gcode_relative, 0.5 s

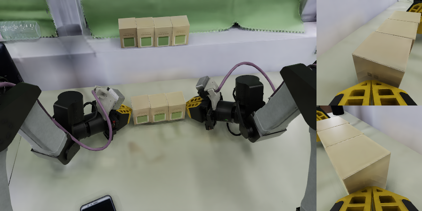R 385 -98 48, 44 85 -29, 89 -46 -3, 0. L 374 74 50, 54 -79 -28, -82 -57 1, 0. Camera -132 10 693, 63 -3 -77, -5 -100 0

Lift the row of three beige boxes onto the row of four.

T1 G91 G1 X10.6 Y0.8 Z99.6 A0.4 B-1.0 C-1.2 S0.0
T2 G91 G1 X7.8 Y1.1 Z95.4 A-0.2 B-0.5 C-3.2 S0.0
